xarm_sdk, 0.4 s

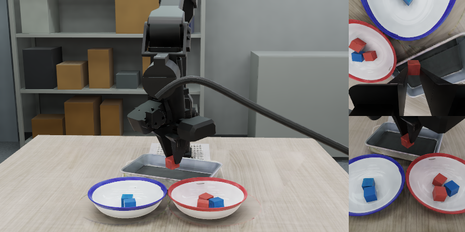R 228 0 75, -8 7 -99, -74 -68 1, 16. Camera 1031 36 342, -97 -4 -23, -5 100 0
arm.set_servo_cartesian([228.2, -0.5, 74.9, 179.4, 5.9, -47.6])
arm.set_gripper_position(159)

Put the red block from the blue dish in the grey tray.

arm.set_servo_cartesian([179.8, 29.6, 45.5, 179.2, 1.9, -20.8])
arm.set_gripper_position(84)
